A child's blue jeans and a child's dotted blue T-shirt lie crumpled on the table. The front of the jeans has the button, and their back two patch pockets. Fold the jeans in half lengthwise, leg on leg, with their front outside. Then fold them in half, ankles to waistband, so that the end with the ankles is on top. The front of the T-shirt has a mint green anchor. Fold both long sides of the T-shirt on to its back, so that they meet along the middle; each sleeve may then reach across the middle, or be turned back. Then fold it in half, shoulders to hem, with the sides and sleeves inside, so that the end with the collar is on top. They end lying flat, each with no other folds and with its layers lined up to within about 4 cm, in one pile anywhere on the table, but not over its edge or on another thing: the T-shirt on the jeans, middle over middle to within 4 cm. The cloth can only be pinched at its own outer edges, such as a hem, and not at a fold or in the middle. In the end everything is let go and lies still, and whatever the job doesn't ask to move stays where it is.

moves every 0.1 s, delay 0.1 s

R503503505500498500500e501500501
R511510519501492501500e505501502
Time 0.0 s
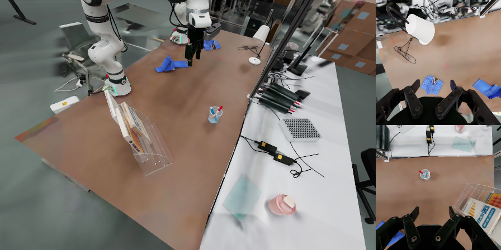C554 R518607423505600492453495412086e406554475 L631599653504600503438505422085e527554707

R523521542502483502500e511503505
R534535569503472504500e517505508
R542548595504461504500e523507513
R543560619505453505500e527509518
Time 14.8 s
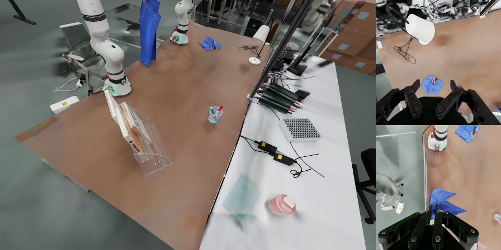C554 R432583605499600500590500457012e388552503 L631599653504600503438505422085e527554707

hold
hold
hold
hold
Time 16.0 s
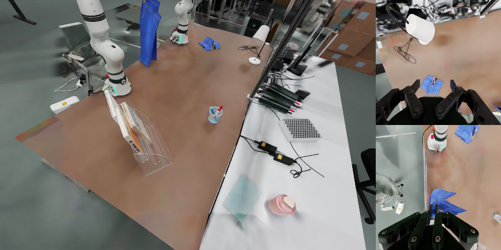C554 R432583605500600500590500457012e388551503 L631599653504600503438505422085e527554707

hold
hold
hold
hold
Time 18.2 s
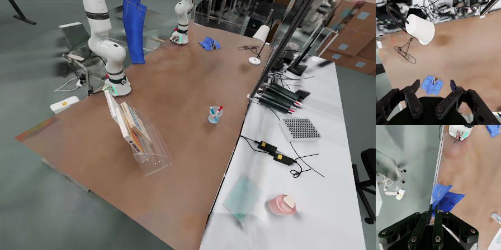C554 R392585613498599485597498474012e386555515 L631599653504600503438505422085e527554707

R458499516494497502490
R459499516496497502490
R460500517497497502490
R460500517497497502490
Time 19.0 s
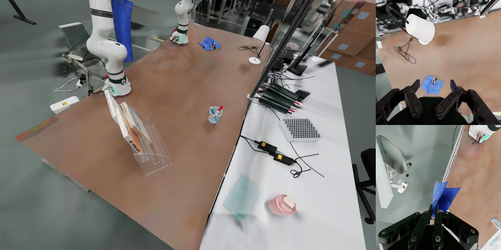C554 R366587621498598481599500488012e382562529 L631599653504600503438505422085e527554707

R493542509
R497547503498503500490
R501548497498503500490
R503547492498503500490
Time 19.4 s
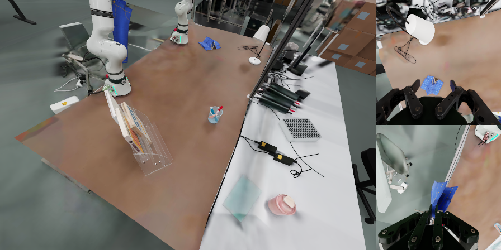C554 R363599626498598481599500489012e382562529 L631599653504600503438505422085e527554707

R505545491
R506545491
R508545492
R509545493
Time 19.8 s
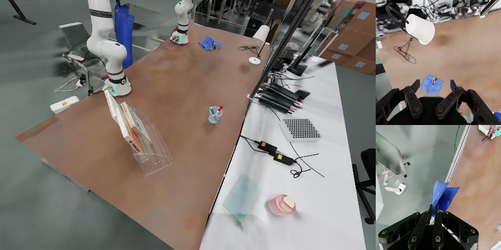C554 R364614627498598480599499487012e383560525 L631599653504600503438505422085e527554707

R507531493
R506527494
R505523495
R504522496
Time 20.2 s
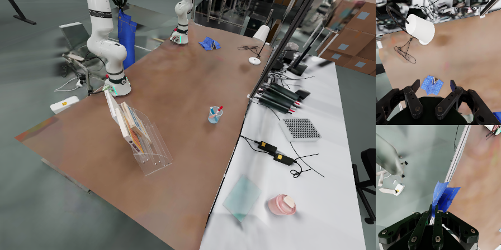C554 R367625627499598479599498487012e383559524 L631599653504600503438505422085e527554707

R503516496
R502513496
R501511496
R501510497
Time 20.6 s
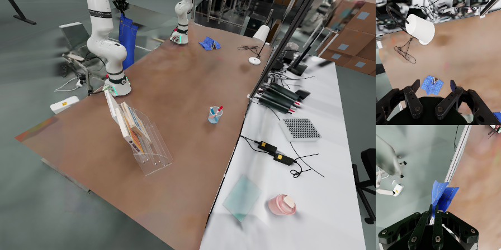C554 R368631627499598479599498487012e384559523 L631599653504600503438505422085e527554707

R501509497
R501508497
R501507497
R501507498
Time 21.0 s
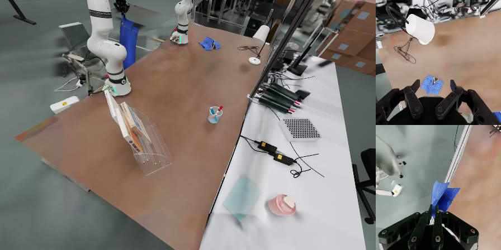C554 R369635627499598479599498487012e384559523 L631599653504600503438505422085e527554707

R500506498
R499503498
R499501498
R499499498
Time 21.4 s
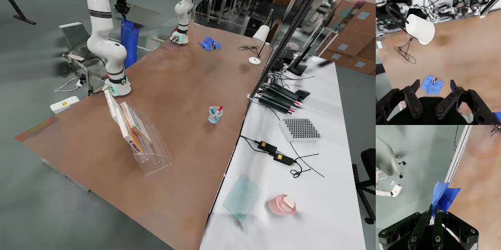C554 R369637627499598479599498487012e384559523 L631599653504600503438505422085e527554707

R499498498
R499498498
R498498498
R498498498
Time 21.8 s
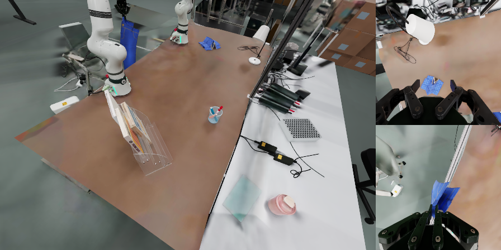C554 R369637627499598479599499487012e384559523 L631599653504600503438505422085e527554707

R499498498
R499499499
hold
hold
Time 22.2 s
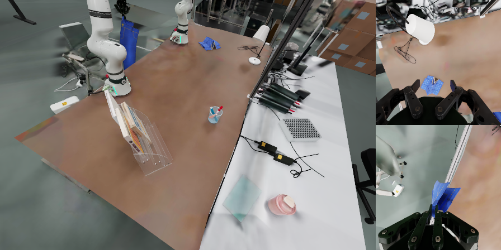C554 R369637626497598479599500486012e384559523 L631599653504600503438505422085e527554707

hold
hold
hold
hold
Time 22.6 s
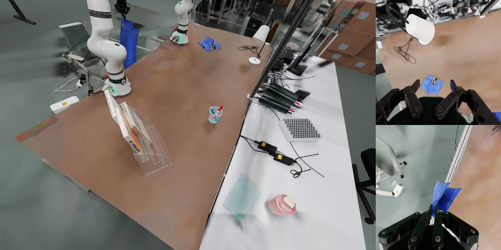C554 R369637626497598479599500486012e384558522 L631599653504600503438505422085e527554707

hold
hold
hold
hold
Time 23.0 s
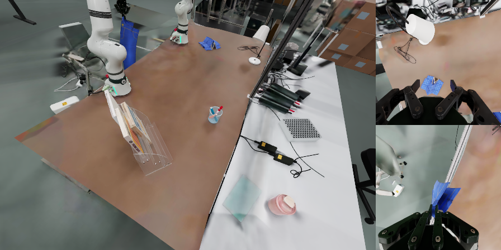C554 R369637626497598479599500486012e384558522 L631599653504600503438505422085e527554707

hold
hold
hold
hold
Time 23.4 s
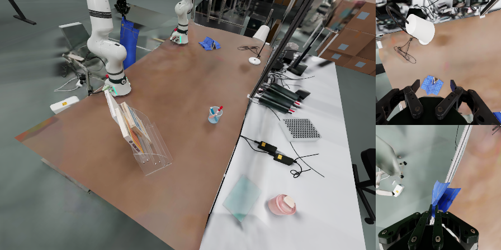C554 R369637626497598479599500486012e384558522 L631599653504600503438505422085e527554707

hold
hold
hold
hold
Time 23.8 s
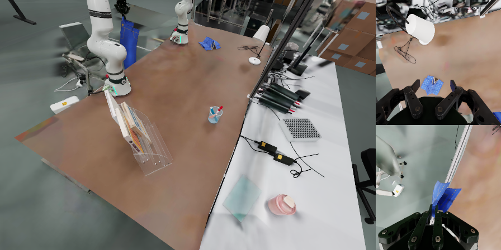C554 R369637626497598479599500486012e384558522 L631599653504600503438505422085e527554707

hold
hold
hold
hold
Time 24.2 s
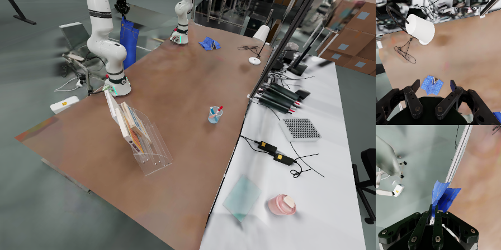C554 R369637626497598479599500486012e384558522 L631599653504600503438505422085e527554707

hold
hold
hold
hold
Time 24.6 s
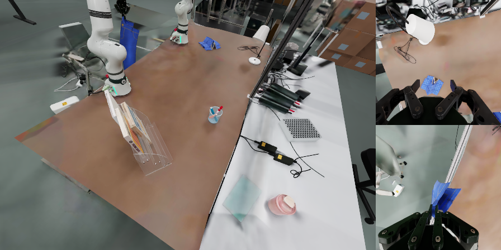C554 R369637626497598479599500486012e384558522 L631599653504600503438505422085e527554707

hold
hold
hold
hold
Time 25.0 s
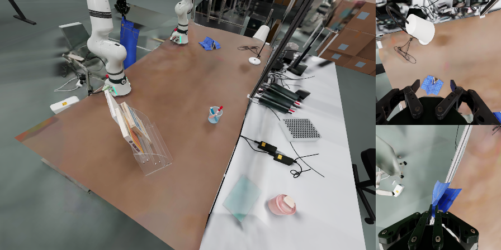C554 R369637626497598479599500486012e384558522 L631599653504600503438505422085e527554707

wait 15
R511506493
R521513485
R531520477
R537523469
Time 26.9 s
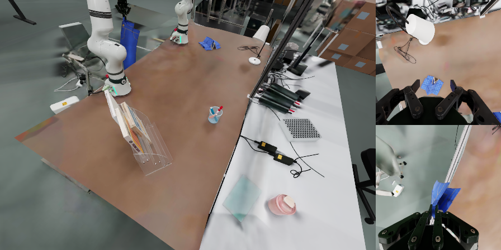C554 R373640626497598479599500486012e385558522 L631599653504600503438505422085e527554707

R537522465
R535520461502502499490
R533519458504504499490
R531518457505505498490
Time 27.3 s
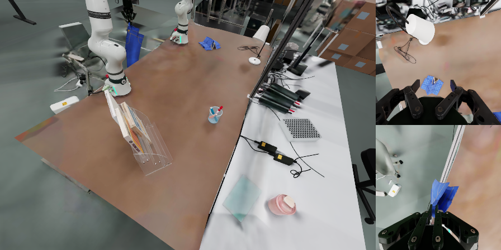C554 R382646621497598479599500485012e386556518 L631599653504600503438505422085e527554707

R530518454506507498490
R529518452507509497490
R528518452508509497490
R528518451508510497490
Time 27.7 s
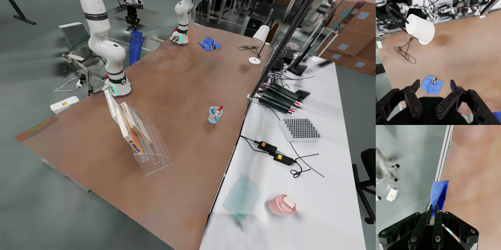C554 R393653611497599484597499476012e383552507 L631599653504600503438505422085e527554707

R528517450509511497490
R527517451509511497490
R529517452509511498490
R530517453508511498490
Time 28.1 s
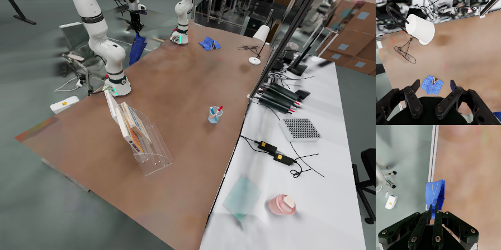C554 R400658602498600491594498467012e379550498 L631599653504600503438505422085e527554707

R530516455508510498490
R531516457507509498490
R532516459506507499490
R531516461505506499490
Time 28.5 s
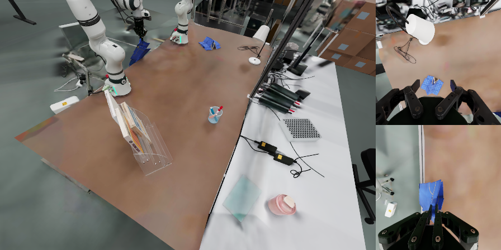C554 R410664592500600496590499457012e376549490 L631599653504600503438505422085e527554707

R532516463503504500490
R533516464503502500490
R533515466
R534516467
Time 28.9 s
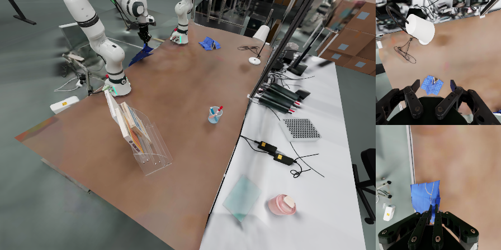C554 R421670584500600498588500453012e376549487 L631599653504600503438505422085e527554707

R535516467
R534516468
R535517469
R537519469
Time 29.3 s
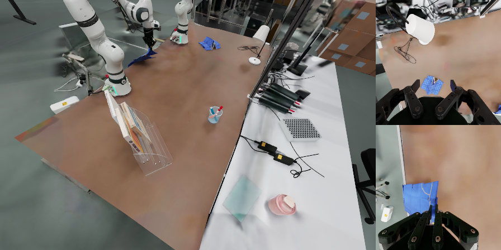C554 R432675575499600500588501452012e378549487 L631599653504600503438505422085e527554707

R537520470
R538521470
R539522471
R538521472
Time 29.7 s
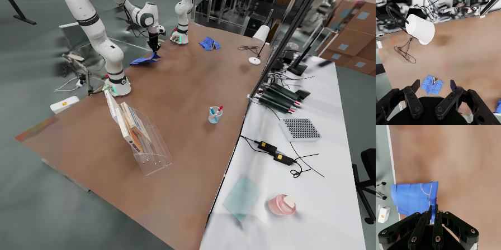C554 R442679569499600501588501452012e381549489 L631599653504600503438505422085e527554707

R539521472
R540521472
R539520473
R540520474
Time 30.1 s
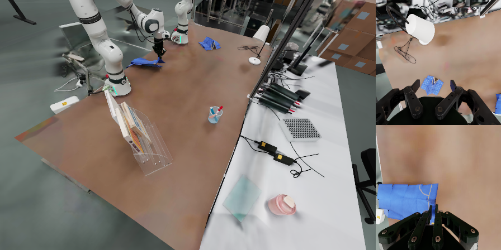C554 R455686560499600501588501452012e387550493 L631599653504600503438505422085e527554707

R541520475
R541519476
R542520476
R542520475
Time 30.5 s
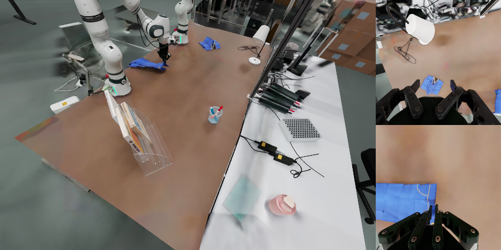C554 R466691554499600501588501452012e394551496 L631599653504600503438505422085e527554707

R541520476
R541521476
R541522476
R540522478
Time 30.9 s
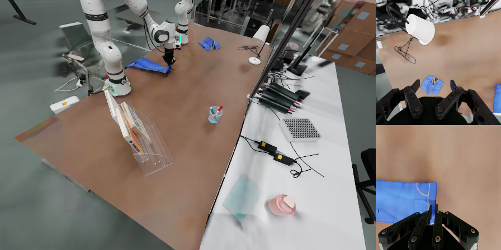C554 R476696548500600500588500452012e401553500 L631599653504600503438505422085e527554707

R540522478
R539522479
R539523480
R539524480
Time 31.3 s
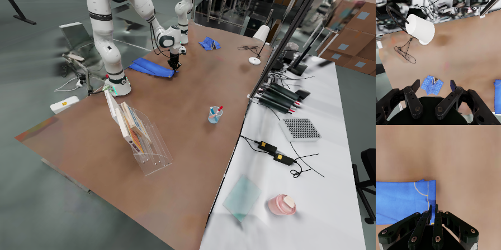C554 R487702541500600500588500453012e410557503 L631599653504600503438505422085e527554707

R539525480
R539526481
R534524484
R530521486
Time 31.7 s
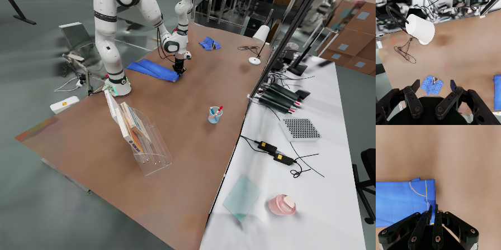C554 R498709535500600500588500453012e419562506 L631599653504600503438505422085e527554707

R522516491
R516511494
R510506497
R505502498
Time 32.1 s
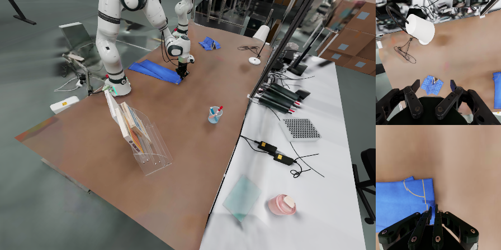C554 R504714532499600500588500453012e425566507 L631599653504600503438505422085e527554707

R503500499501499500519
R501499498501499500519
R501498498500500500519
R500498498500500500517
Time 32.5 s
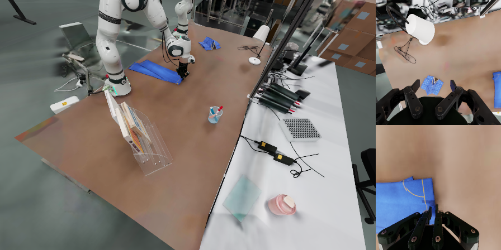C554 R505714532500600500588500453023e425566507 L631599653504600503438505422085e527554707

R500475498500500500512
R499452498
R497453498
R493462498
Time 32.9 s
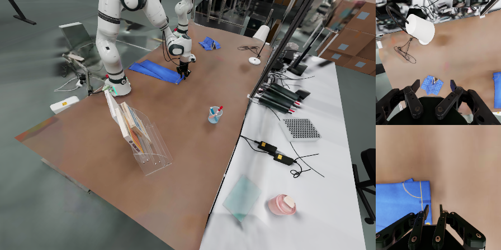C554 R508708533501600501588500452035e424565506 L631599653504600503438505422085e527554707

R490477497
R488490495
R487496494498499502500
R488497494498499502500
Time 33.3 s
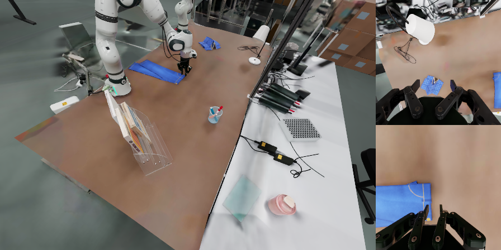C554 R508703533501600502588500452035e420562505 L631599653504600503438505422085e527554707

R490496495
R493495497
R496495499
R498496500
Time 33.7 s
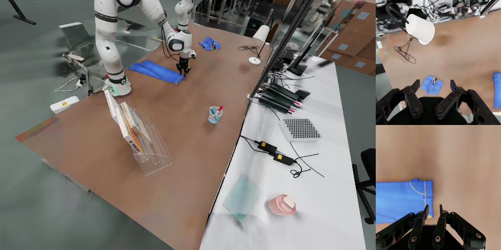C554 R506702532499600500589501454035e419561504 L631599653504600503438505422085e527554707

hold
hold
hold
R501502500
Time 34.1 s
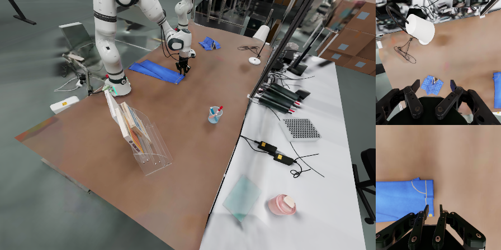C554 R505701532500600500589501454035e418561504 L631599653504600503438505422085e527554707

R501502501
R501502501
R501502501
R501502501
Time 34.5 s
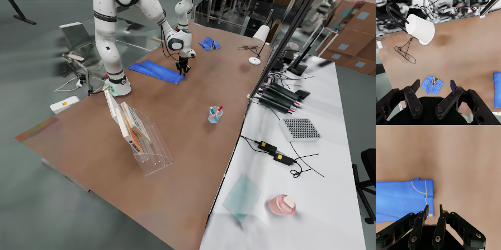C554 R505701532500600500588501453035e418561504 L631599653504600503438505422085e527554707

R501502500
R501502500
R490497507500500500505 L494511504500497500460
R479491513500501500505 L488523509499494500460
R468487519 L482533513499491500460
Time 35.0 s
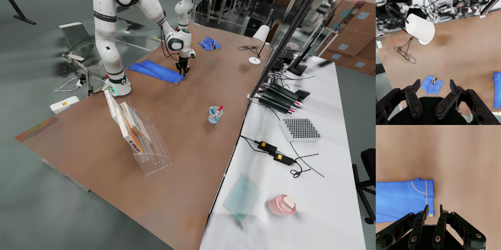C554 R504702533499600500588501453041e417560504 L631601653503600503439505421073e526554707

R460482523500502499500 L477538518499489500460
R456481523 L473539521498488500470
R455482522501502499500 L470538522498488500480
R455485521 L469538522498488500490
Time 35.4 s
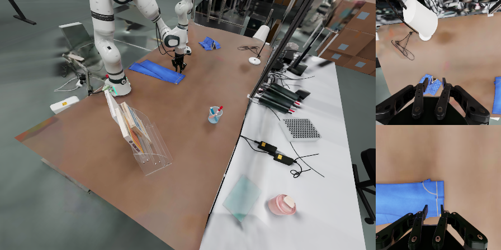C554 R492699540499600499587500451041e411557503 L627612656502600504447505415033e521552710

R456487520501503499500 L469539521497488499500
R456490520501503499500 L469539520497488499500
R457491521502503499500 L469539519497488499500
R458492521502502498500 L469538519497487500500
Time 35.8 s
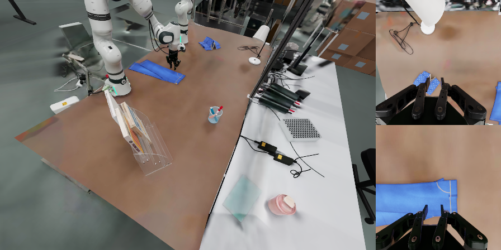C554 R481697546498600498586501449041e405555502 L622622661502600504455505411033e515550714

R459492521502502498500 L470538519496487499500
R460493522502502497500 L471538519496487499500
R460493522502502497500 L472538519496488499500
R460494522502503497500 L472537519497488499500
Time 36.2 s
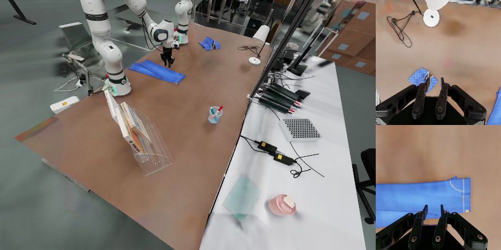C554 R467696554498600498585501447041e398553500 L614635666501600504467504406033e509549717

R461494522502503497500 L472537518497488499500
R461494522502503497500 L472537517497487499500
R462494522502502498500 L473536517497487499500
R462494523502502498500 L474536517497487499500
